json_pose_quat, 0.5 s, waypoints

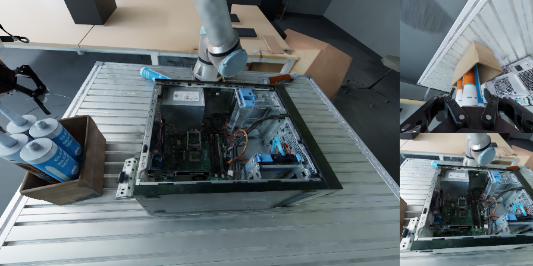R 497 -458 194, 54 51 -67, -69 73 0, 77. Camera 737 -123 486, -60 11 -80, 5 99 10
{"arm": {"position": [0.497, -0.458, 0.194], "rotation": [0.379, -0.336, 0.849, 0.153], "gripper": 0.077}}

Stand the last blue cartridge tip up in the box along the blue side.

{"arm": {"position": [0.397, -0.464, 0.178], "rotation": [0.300, -0.112, 0.920, 0.227], "gripper": 0.076}}
